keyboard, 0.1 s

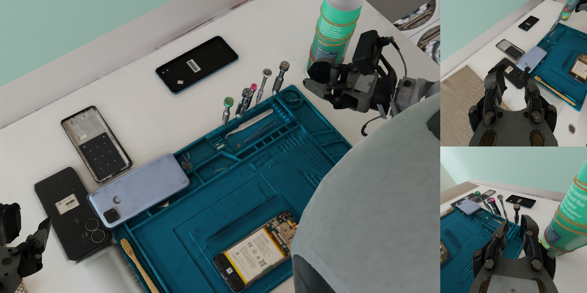R 161 750 553, -92 12 38, 39 8 92, 24. L -267 700 263, 24 42 87, 96 -1 -26, 34. Camera 858, 0 88 48, 100 0 0

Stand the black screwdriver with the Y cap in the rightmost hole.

R> d8 r5 s3 x1
